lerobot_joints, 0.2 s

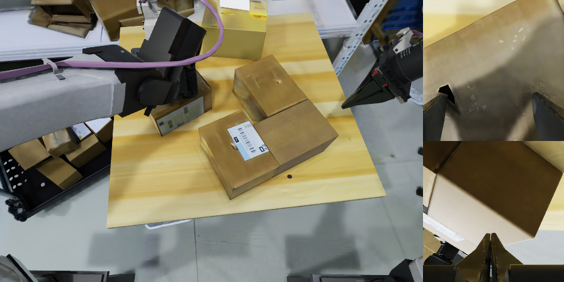R joints -10 114 96 -73 -30 25, 355 -274 122, 8 50 -86, -56 -69 -45, 0. L joints -37 107 76 -20 -32 -32, 411 95 99, 75 10 -66, 13 -99 -1, 63. Camera 57 -1 548, 44 1 -90, 1 -100 0
{"right_j1.pos": -10.3, "right_j2.pos": 113.9, "right_j3.pos": 95.8, "right_j4.pos": -72.8, "right_j5.pos": -30.3, "right_j6.pos": 24.9, "right_grip.pos": 0, "left_j1.pos": -36.9, "left_j2.pos": 106.5, "left_j3.pos": 76.1, "left_j4.pos": -20.4, "left_j5.pos": -32.1, "left_j6.pos": -32.2, "left_grip.pos": 72}

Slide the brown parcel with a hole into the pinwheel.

{"right_j1.pos": -10.3, "right_j2.pos": 113.9, "right_j3.pos": 95.8, "right_j4.pos": -72.8, "right_j5.pos": -30.3, "right_j6.pos": 24.9, "right_grip.pos": 0, "left_j1.pos": -38.6, "left_j2.pos": 106.9, "left_j3.pos": 73.1, "left_j4.pos": -22.1, "left_j5.pos": -30.2, "left_j6.pos": -32.9, "left_grip.pos": 73}
